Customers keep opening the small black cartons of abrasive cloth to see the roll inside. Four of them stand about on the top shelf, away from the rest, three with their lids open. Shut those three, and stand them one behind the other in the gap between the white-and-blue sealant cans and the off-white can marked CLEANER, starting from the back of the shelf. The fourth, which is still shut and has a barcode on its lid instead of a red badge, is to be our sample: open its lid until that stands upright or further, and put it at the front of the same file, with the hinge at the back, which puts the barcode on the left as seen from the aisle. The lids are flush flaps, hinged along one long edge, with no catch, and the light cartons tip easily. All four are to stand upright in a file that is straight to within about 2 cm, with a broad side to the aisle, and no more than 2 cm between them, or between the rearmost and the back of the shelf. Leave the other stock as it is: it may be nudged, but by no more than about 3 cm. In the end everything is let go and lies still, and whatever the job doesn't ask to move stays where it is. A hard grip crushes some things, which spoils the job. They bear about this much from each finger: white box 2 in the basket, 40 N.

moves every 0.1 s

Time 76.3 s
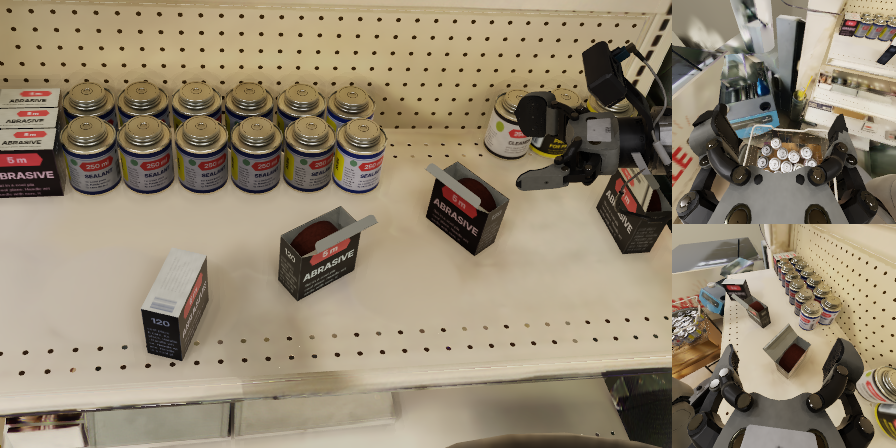C546 R562630417404526514514501599121e645657345 L409628226454528585588499548120e475677152

R500499499e501499499
R499497498498502500500e502498497
R497493495496504501500e504495495
R496490493494505501500e506492492
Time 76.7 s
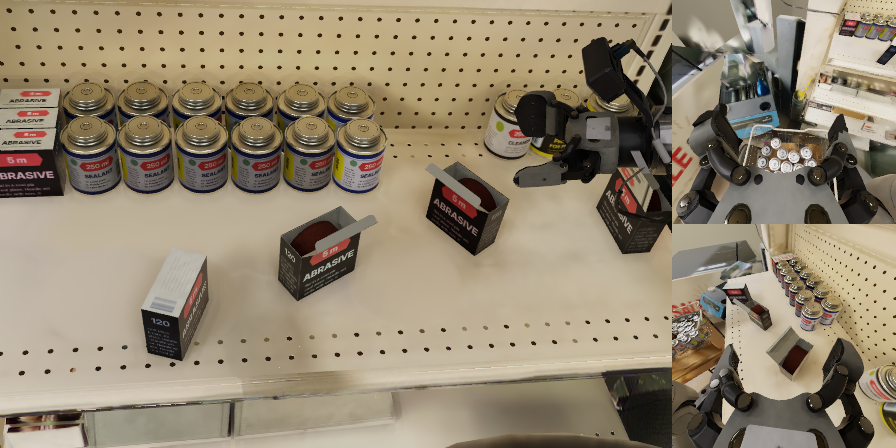C546 R561628415405525516518506598121e646655343 L409628226454528585588499548120e475677152

R494489491493506500500e507488490
R491488489493507500500e508484488
R487488487492508499500e508480487
R483490486491510497500e506476487
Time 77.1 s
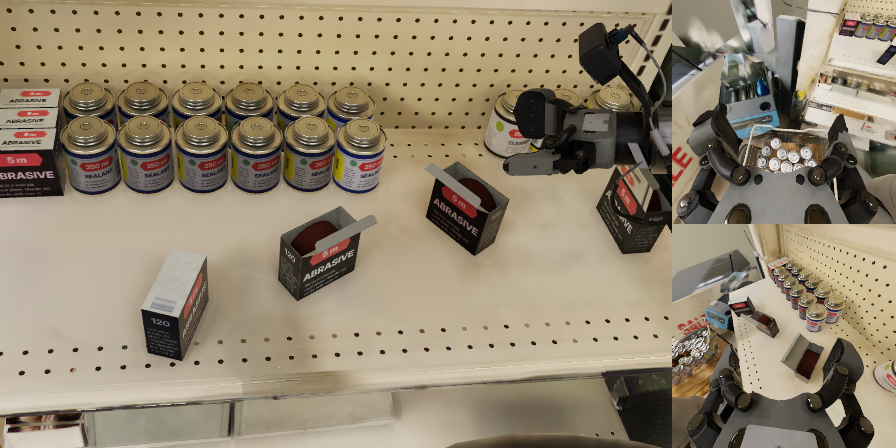C546 R557623411407527524529518594121e649649339 L409628226454528585588499548120e475677152

R478493484492511495500e504472487
R473498482493511493500e502468488
R469504480494511491500e498464490
R465511479495510489500e494462492
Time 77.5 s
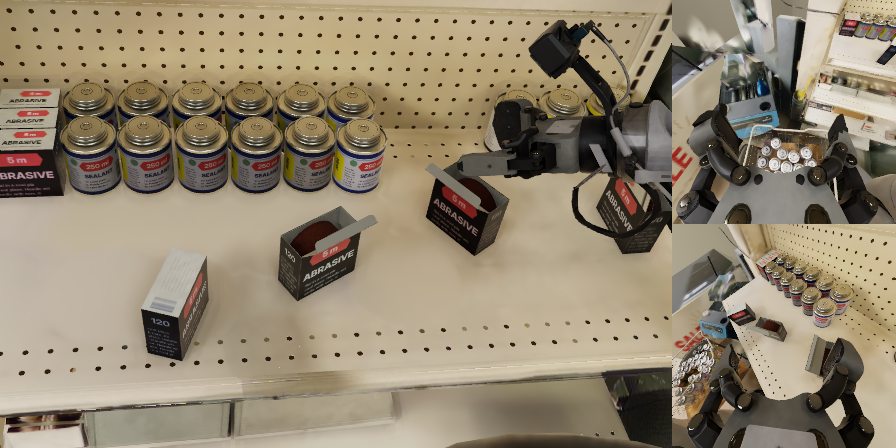C546 R546621404415538536547524585121e649636335 L409628226454528585588499548120e475677152

R464518477496510488500e490461495
R464525476497509486500e486461497
R466530475498508485500e483462499
R470534475499508485500e480465501
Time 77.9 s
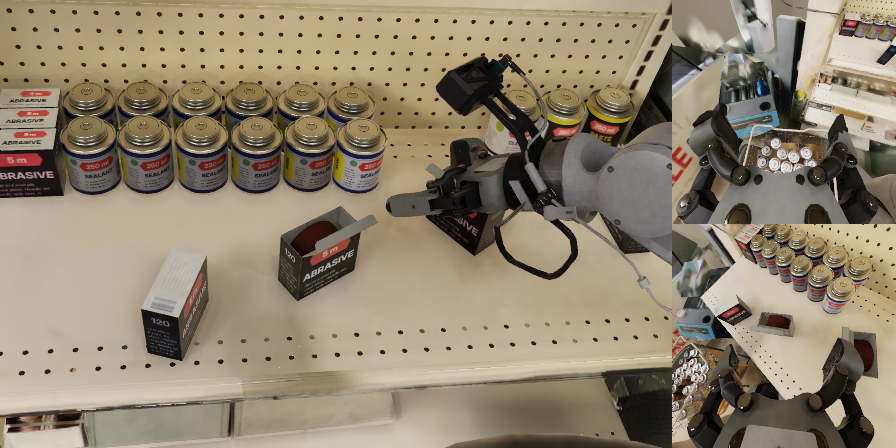C546 R532631395429554546563518576121e643621334 L409628226454528585588499548120e475677152

R474536475500506486500e479469503
R479535477501505487500e479473504
R485533479501504488500e480478504
R489528482502502489500e482482504
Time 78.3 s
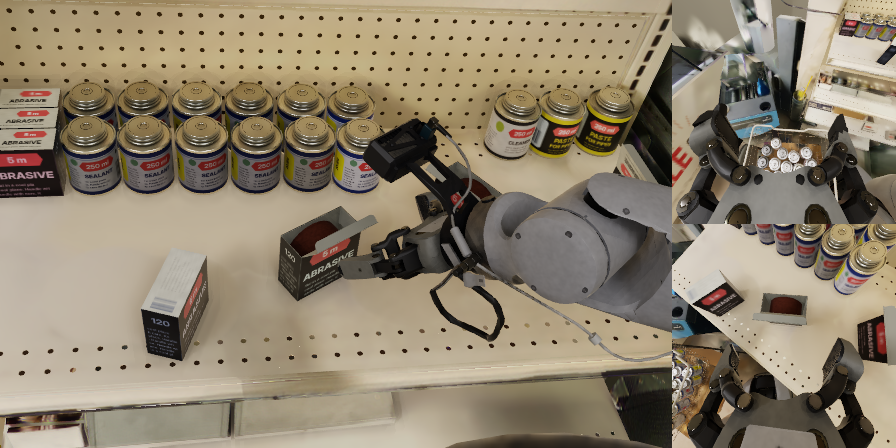C546 R524644386443564551570506571121e636612335 L409628226454528585588499548120e475677152

R493520487502501492500e486487503
R496512492501501495500e491492502
R498505497e496497501
hold
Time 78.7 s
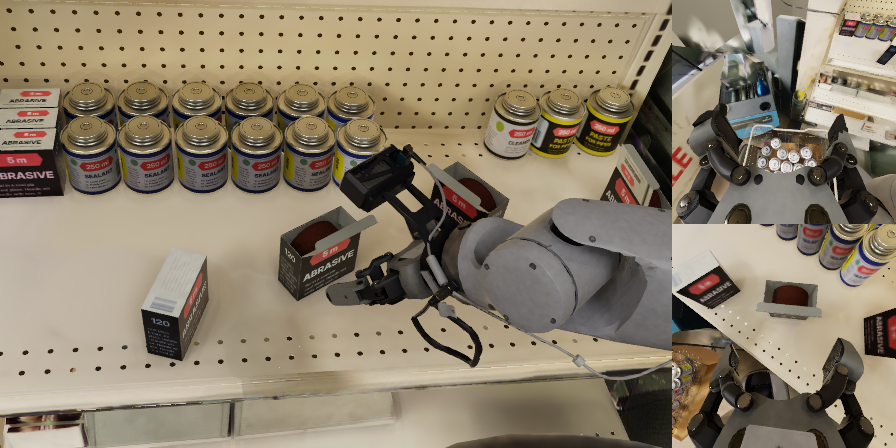C546 R523648383447567552571501570121e633609336 L409628226454528585588499548120e475677152

hold
hold
hold
R499504501500502500460
R498508503500504500460
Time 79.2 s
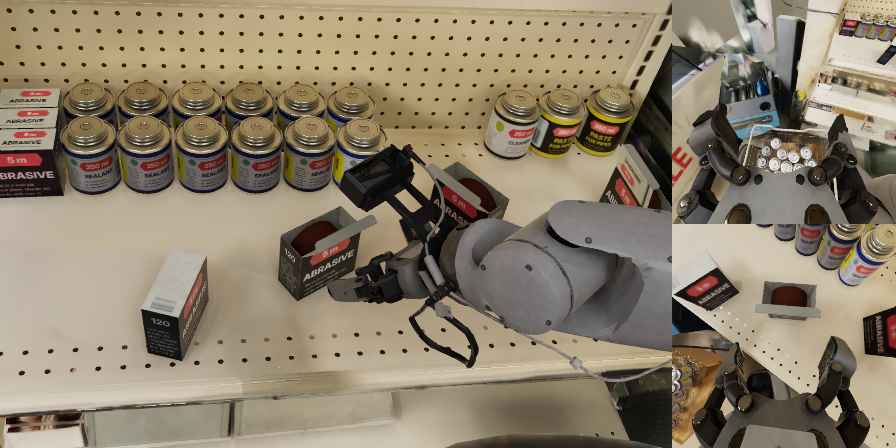C546 R523649384448567554573501568099e632608336 L409628226454528585588499548120e475677152

R497511502500504500460
R496511502500504500465
R496512502499504500477e489487495
R496512502499504500490e488484492
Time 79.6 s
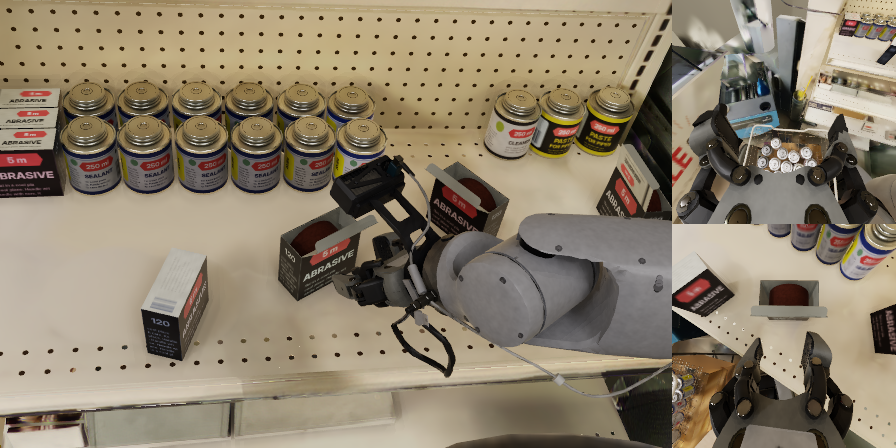C546 R521653385451566557577503564056e628605337 L409628226454528585588499548120e475677152

R495498509501503498500
R491485514
R487480519
R487483521e481484495
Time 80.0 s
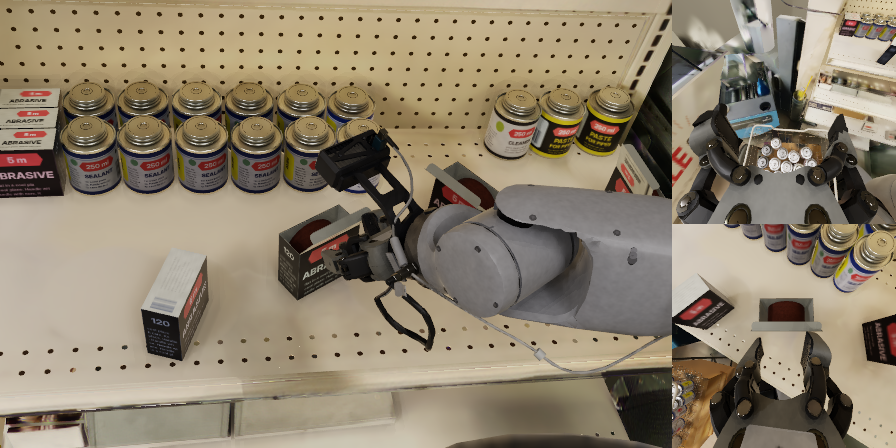C546 R517648390453567557578501563055e622600336 L409628226454528585588499548120e475677152

R485486524e477484497
R484486528
R482495527
R483503523
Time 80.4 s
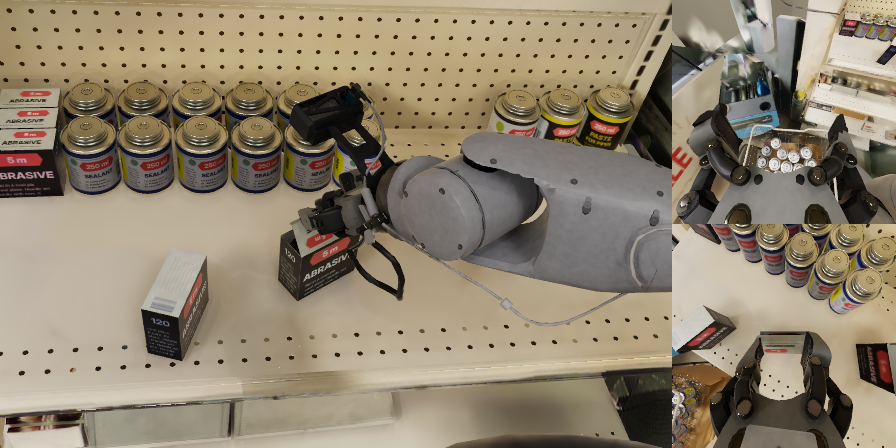C546 R510644401453567558578501562055e613596337 L409628226454528585588499548120e475677152

R490505514
R493510507
R494513504
R497512501
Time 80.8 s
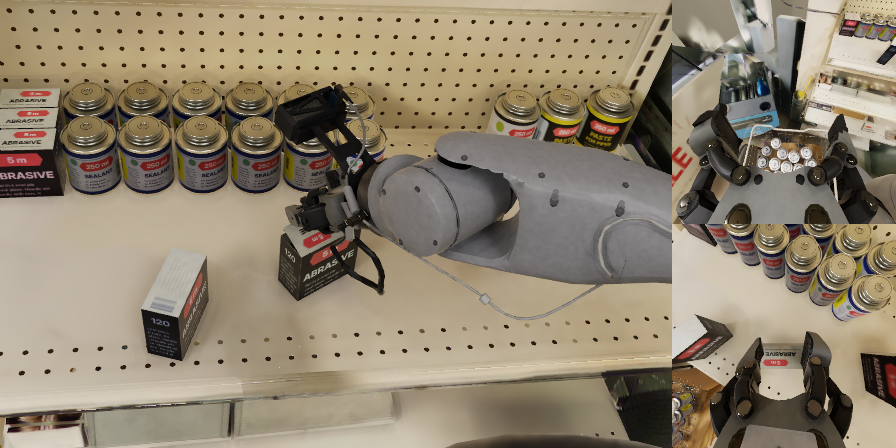C546 R507648404453566558578501562055e609596340 L409628226454528585588499548120e475677152

R498508500
R498506501
R499496501499500501540
R500484500499500501540
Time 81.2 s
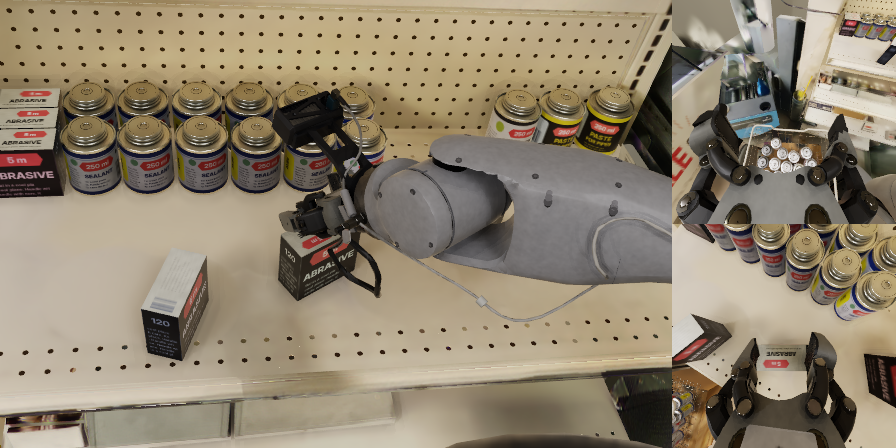C546 R507648404453567558578501562077e609596341 L409628226454528585588499548120e475677152

R500485500500500501540
R499493500501500500532
R500499499500500500520
R500500500500500500508
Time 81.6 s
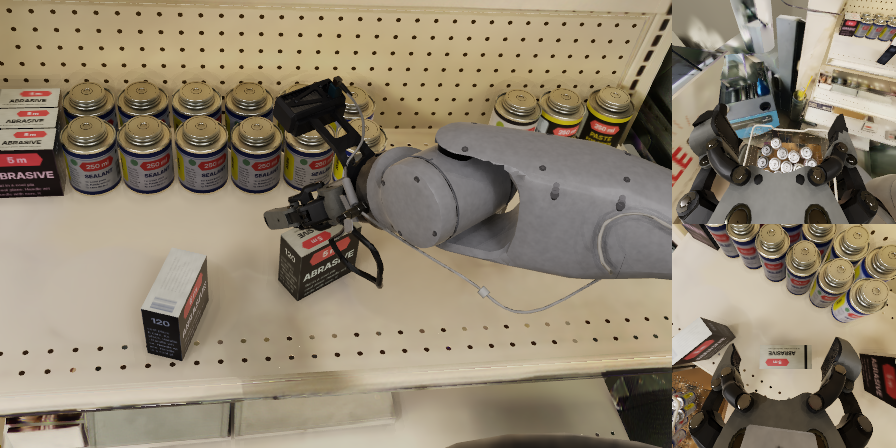C546 R507645404453566558578501562118e609596340 L409628226454528585588499548120e475677152

hold
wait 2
R505512497501500501500
R510524494502500502500
R512532490
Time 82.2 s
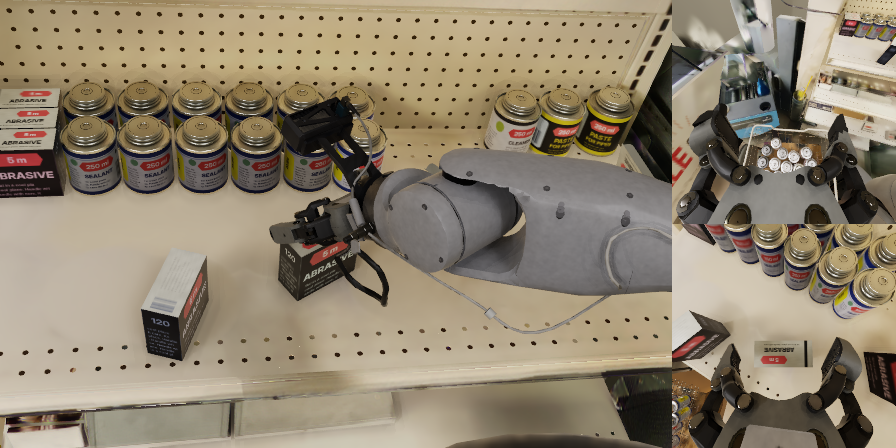C546 R509651403452564560579501562118e612598341 L409628226454528585588499548120e475677152

R510529490
R506519493
R505515494
R505514495
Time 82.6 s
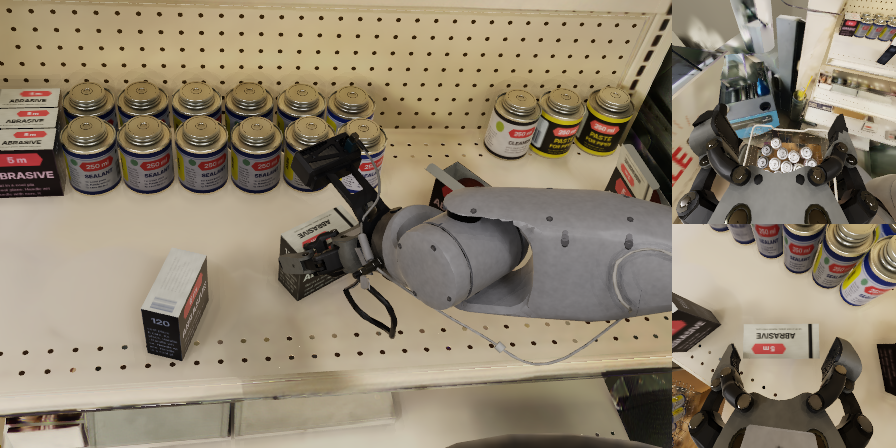C546 R512659400452565559578502562118e615601343 L409628226454528585588499548120e475677152

R504514495e502499498
R503509497e500496495
R502504499501499500460
R500501500501499500460
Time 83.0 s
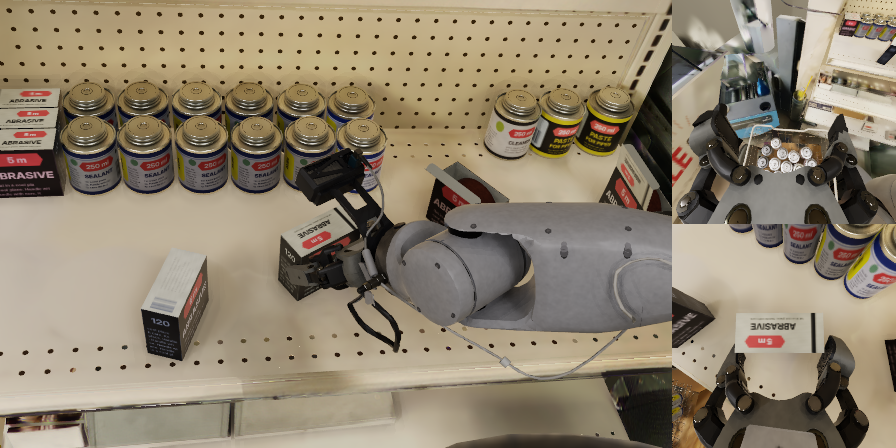C546 R513662399451564559578502562100e616600342 L409628226454528585588499548120e475677152

R500500500501500500460
R500499499500500500460
R500491499500500500460
R500482500500500500460e498490487
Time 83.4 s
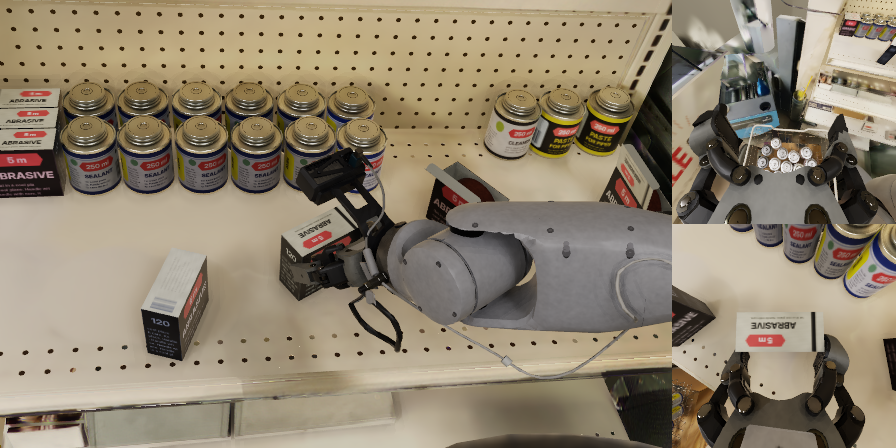C546 R513661398452565559578502563095e616600341 L409628226454528585588499548120e475677152

R499484501e498491489
R500492502
hold
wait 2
R511481512500504500490
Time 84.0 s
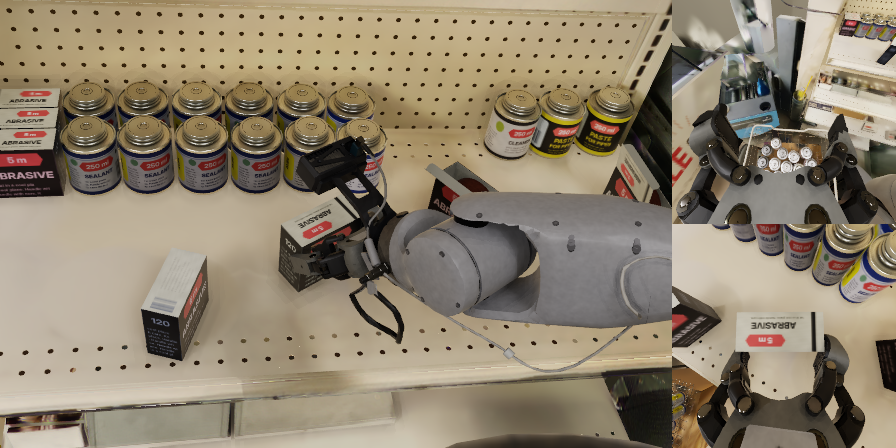C546 R514657399452565559579502562095e616598338 L409628226454528585588499548120e475677152

R522463523500507500490
R525450530502509501490
R526450529501509501490
R526455529501509501490
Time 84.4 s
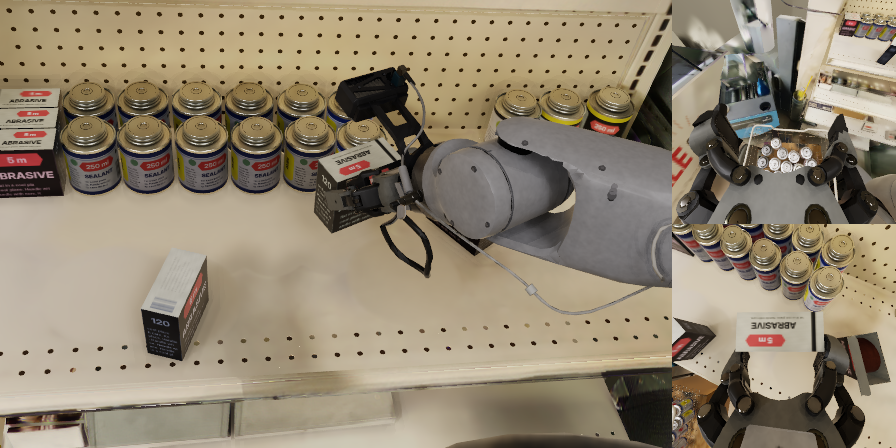C546 R524640410459565564585502552095e617595332 L409628226454528585588499548120e475677152

R525460530502509501490
R523471528501507500490
R522478527501506500490
R515488518500504500490
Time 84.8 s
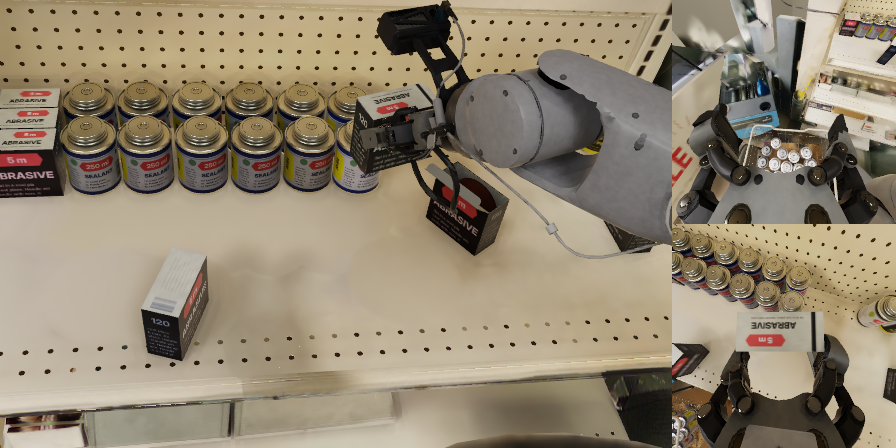C546 R532629420465565568590502544095e616593330 L409628226454528585588499548120e475677152

R515493519500504500490
R518495525500505500490
R521498530500506500490
R520502529500506500490
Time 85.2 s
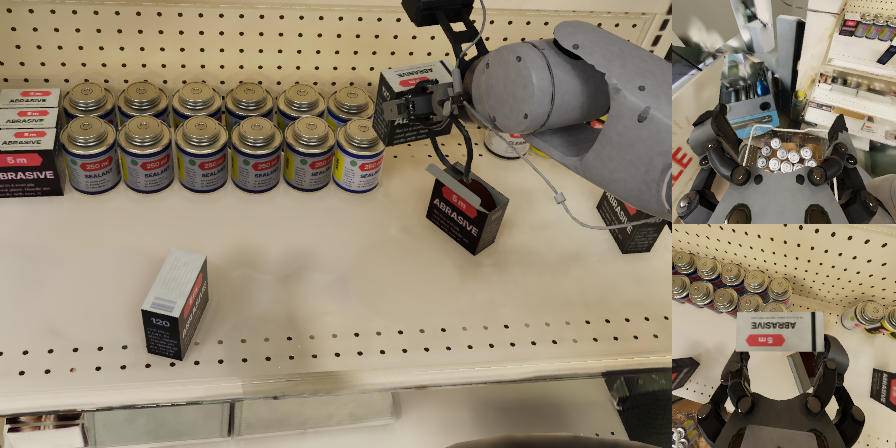C546 R539627430470564571593502537094e614594332 L409628226454528585588499548120e475677152

R519507527500506501490
R517510526500505501490
R516515525499505500490
R514518523499505500490
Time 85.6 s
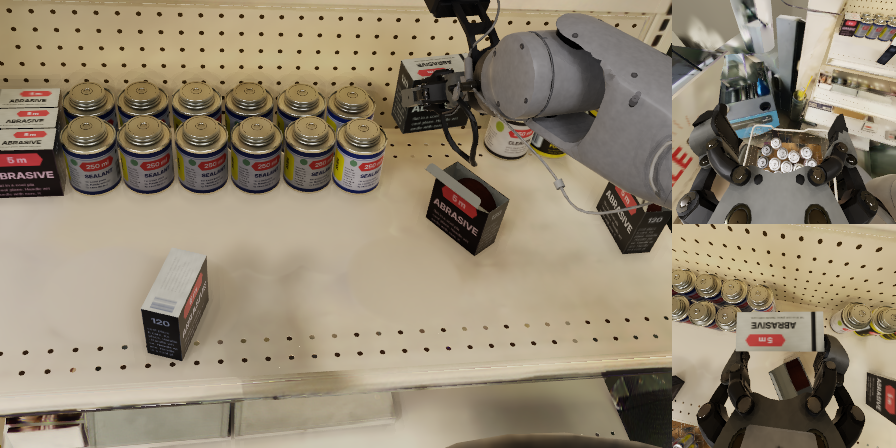C546 R546632440475565572595502530094e613595336 L409628226454528585588499548120e475677152

R512523521500505500490
R511526520500506500490
R509530518499505500490
R508532517499505500490
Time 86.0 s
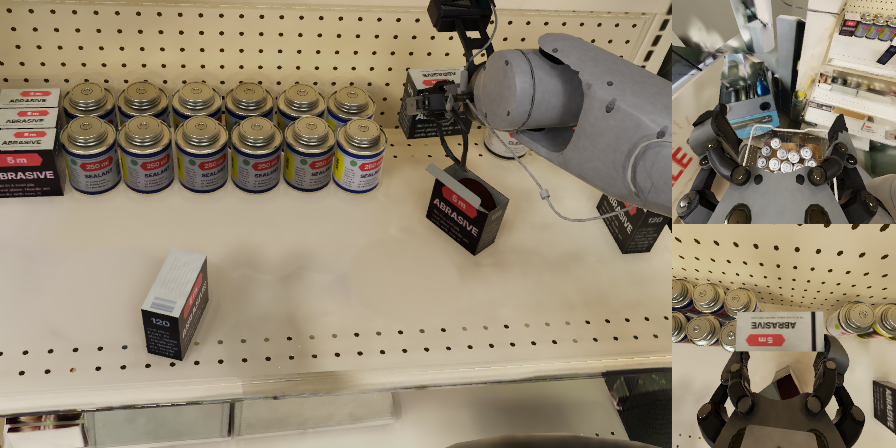C546 R550642448481564574597502523094e612599342 L409628226454528585588499548120e475677152

R508533516499506500490
R508533516499505500490
R507533517499505500490
R508532518500505500490
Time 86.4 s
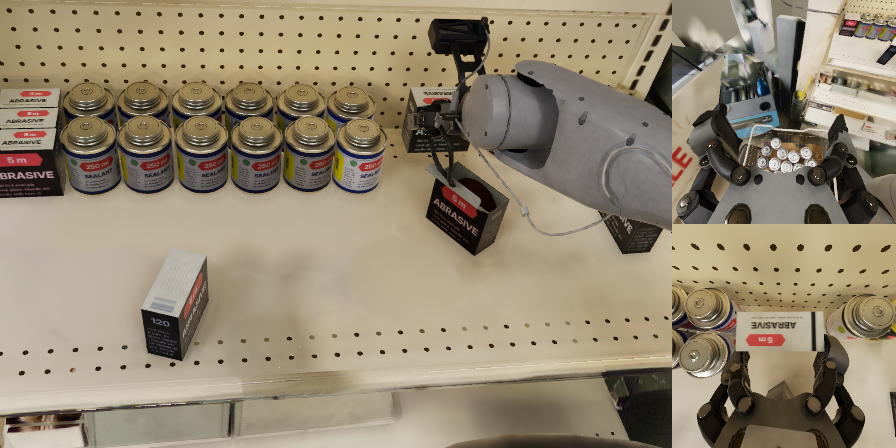C546 R553654455486564575599502516094e610603348 L409628226454528585588499548120e475677152

R503525522500503500490
R500519527
R498513527
R498512524
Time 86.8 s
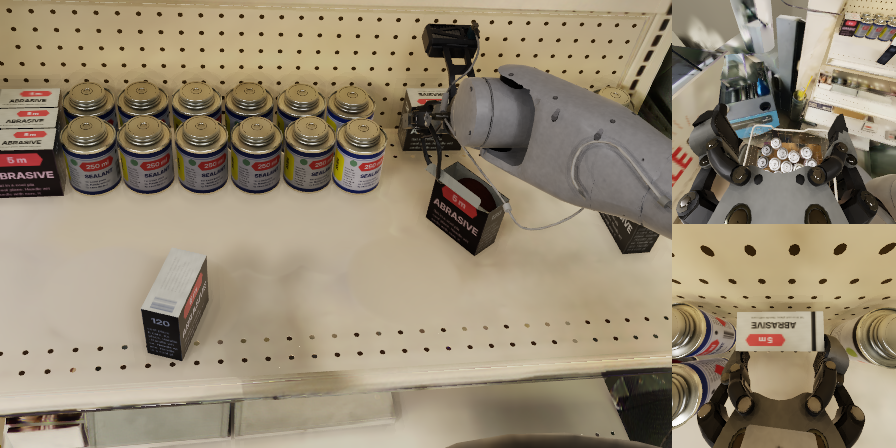C546 R553661465488564576599503514094e606607354 L409628226454528585588499548120e475677152

R499508514
R500506504
R499503500499500500516
R499502500500500500516
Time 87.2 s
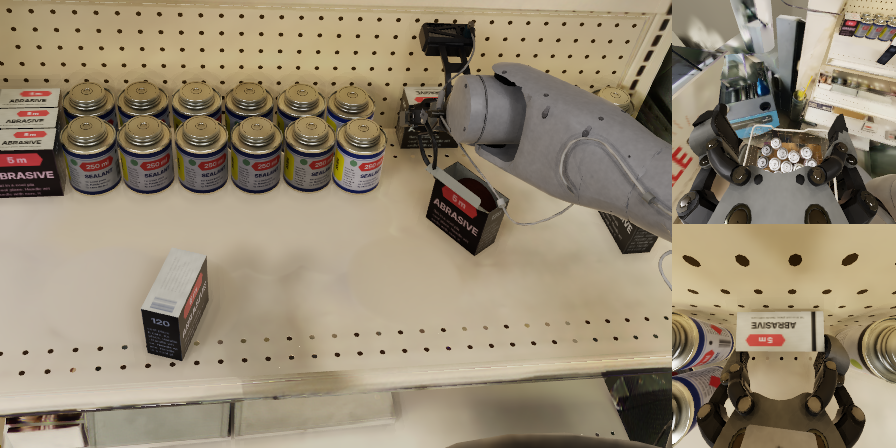C546 R553662467488565575599502514101e604609356 L409628226454528585588499548120e475677152

R500502500500500500514
hold
R502482487
R503463475
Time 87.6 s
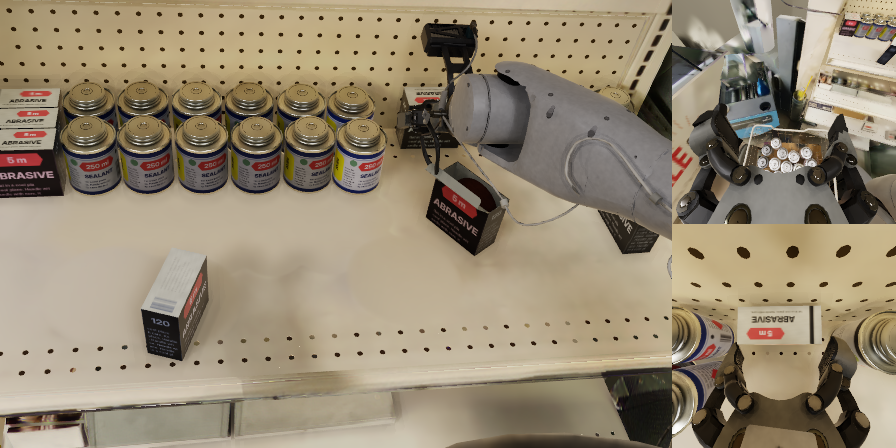C546 R553659464488566575599502513110e605607354 L409628226454528585588499548120e475677152

R502449471501500501460
R504449470501500500460
R503469482501500500460
R501488495501500500477e505499496
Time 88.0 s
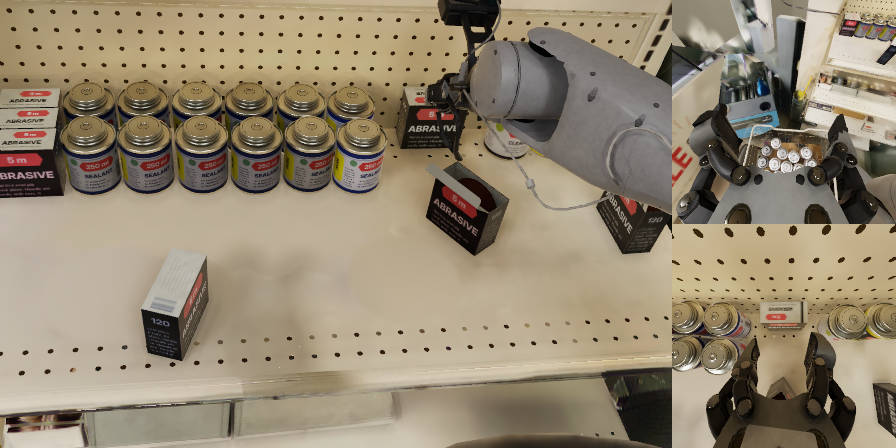C546 R554643455488565575599503513062e609600345 L409628226454528585588499548120e475677152

R501501500500500500489
hold
hold
hold
hold
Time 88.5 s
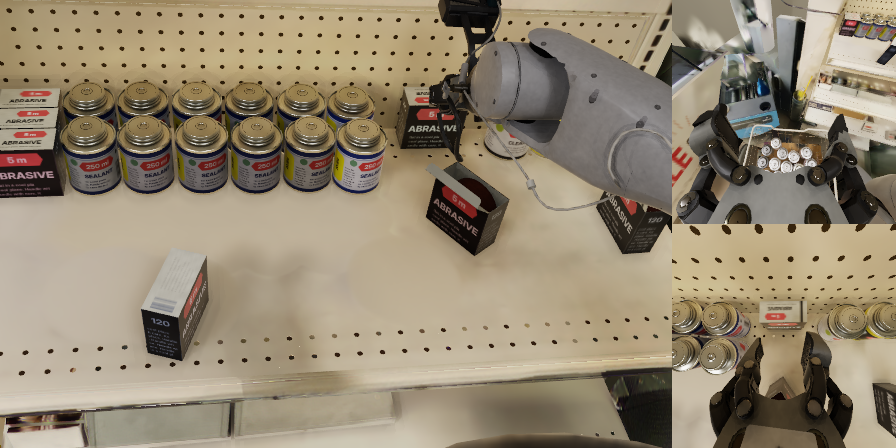C546 R554643455488565575599503514056e610600346 L409628226454528585588499548120e475677152

R495496487500503500460
R490492475500506500460
R484488469500506499460
R484487469500506499476
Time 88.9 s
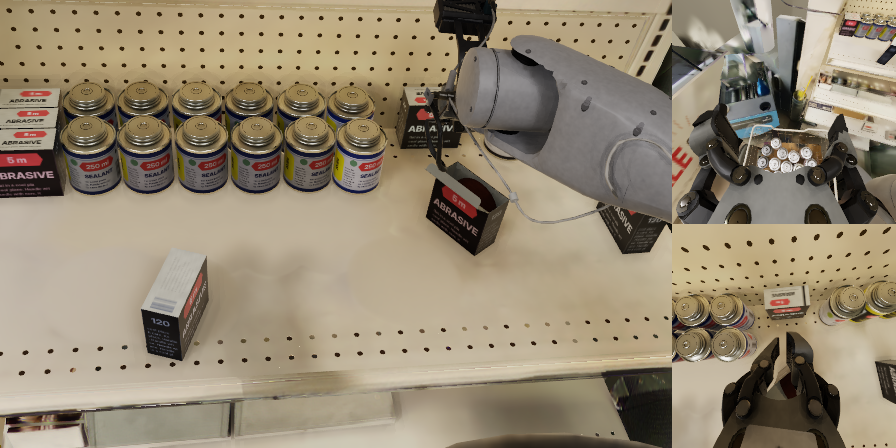C546 R551641445495566575600503504004e608597342 L409628226454528585588499548120e475677152

R484487469500506499491
R485487470500506500500e481480477
R485488470501506500500e478479474
R489487471502507497500
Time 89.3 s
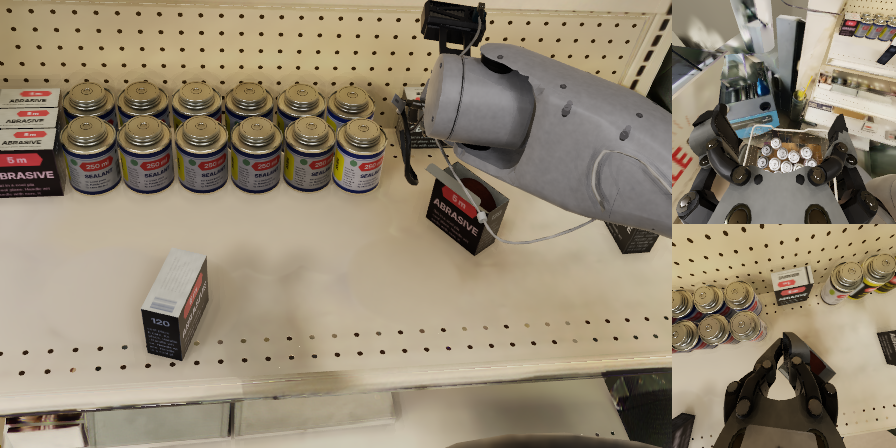C546 R546637433503566575600503494000e602590334 L409628226454528585588499548120e475677152

R488493471500507498500
R488498473500506499500
R494503476501507498500
R497508477501507498500e468487467
